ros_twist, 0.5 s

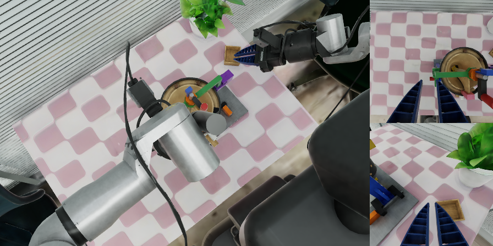R 438 -213 91, 57 59 -58, 70 -72 -4, 10. L 363 142 309, 43 0 -90, 4 -100 2, 24. Camera 153 208 1120, 20 -15 -97, -59 -81 0

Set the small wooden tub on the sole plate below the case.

right_twist: {linear: {x: -0.002, y: -0.027, z: -0.074}, angular: {x: 0.07, y: -0.18, z: 0.14}}
right_gripper: {position: 0.010}
left_twist: {linear: {x: 0.000, y: 0.000, z: 0.000}, angular: {x: 0.00, y: 0.00, z: 0.00}}
left_gripper: {position: 0.024}
